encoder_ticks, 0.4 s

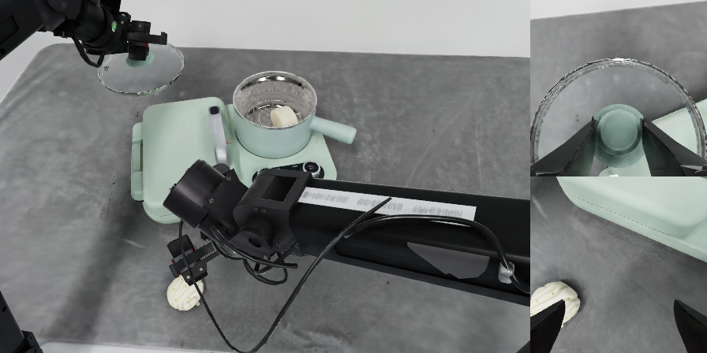R joints 65 98 75 -39 12 24, 216 58 112, 38 29 -88, 62 -79 1, 80. L joints -8 108 106 -45 0 -1, 516 242 220, 66 -7 -75, -10 -99 0, 30. Camera -42 -23 616, 60 4 -80, 7 -100 0
2788,3167,2906,1606,2187,2317,80,1958,3274,3254,1541,2045,2040,30

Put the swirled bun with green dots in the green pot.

2886,3159,2839,1673,2246,2401,80,1958,3274,3254,1541,2045,2040,15
